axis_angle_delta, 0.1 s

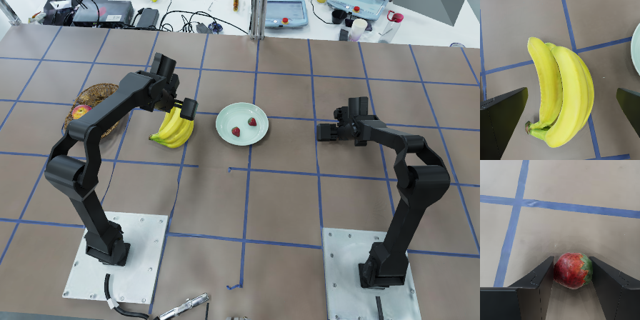R 493 -316 20, 54 6 -84, 12 -99 0, 29. L 450 266 157, 48 0 -87, -19 -98 -10, 86. Camera -101 3 853, 47 3 -88, 8 -100 1

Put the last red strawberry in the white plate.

right position: 0.2 0.8 0.2; rotation: -0.02 -0.12 0.99 1.0; gripper: 1.9
left position: 0.0 0.0 0.0; rotation: -0.27 -0.95 -0.15 0.1; gripper: 8.6
